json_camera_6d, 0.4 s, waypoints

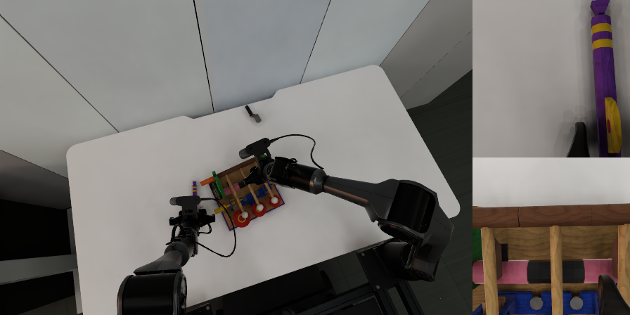R 79 45 819, -12 5 99, 90 -41 13, 31. L -143 184 885, -4 -20 98, 100 -7 2, 37. Camera 916, 0 -31 -95
{"right": {"position": [0.079, 0.045, 0.819], "rotation": [-0.408, -0.913, -0.009, 0.904, -0.406, 0.133], "gripper": 0.031}, "left": {"position": [-0.143, 0.184, 0.885], "rotation": [-0.062, -0.977, -0.203, 0.997, -0.068, 0.023], "gripper": 0.037}}

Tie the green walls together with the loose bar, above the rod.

{"right": {"position": [0.079, 0.045, 0.819], "rotation": [-0.408, -0.913, -0.009, 0.904, -0.406, 0.133], "gripper": 0.031}, "left": {"position": [-0.144, 0.180, 0.887], "rotation": [-0.066, -0.975, -0.213, 0.997, -0.072, 0.024], "gripper": 0.037}}
